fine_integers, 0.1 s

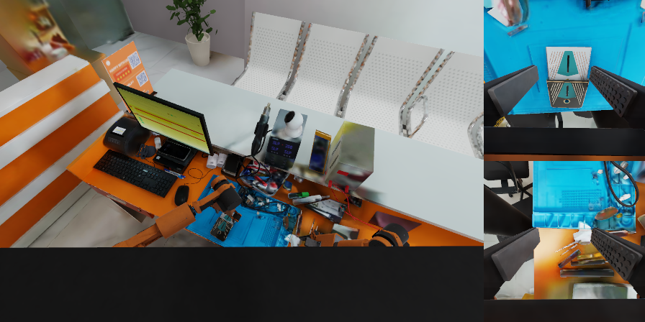R 221 -213 103, 17 39 -91, 91 -41 -1, 73. L 370 66 40, 2 -1 -100, -49 -87 0, 73. Base. Camera 58 0 939, 56 0 -83, 0 -100 0
22053,-21341,10263,-23979,-15385,-5270,7259,37021,6581,4048,30356,-7997,364,7260,0,0,0

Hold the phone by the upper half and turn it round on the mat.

22067,-21347,10270,-23995,-15365,-5285,7259,37599,6613,3531,30394,-8072,170,7239,-9,-14,-3
